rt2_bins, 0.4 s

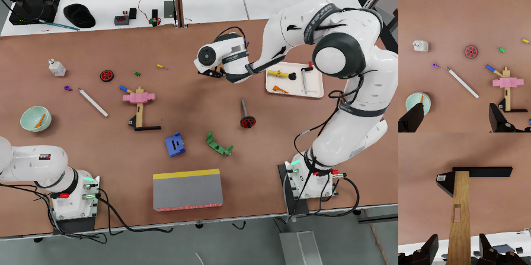R 564 -177 164, 66 -25 -71, 34 94 -1, 62. L 526 488 489, 6 0 -100, -6 -100 -1, 89. Camera -264 -18 1050, 42 -2 -91, -8 -100 -1

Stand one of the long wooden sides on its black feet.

0 128 128 129 128 128 128 77 128 128 128 128 128 128 0
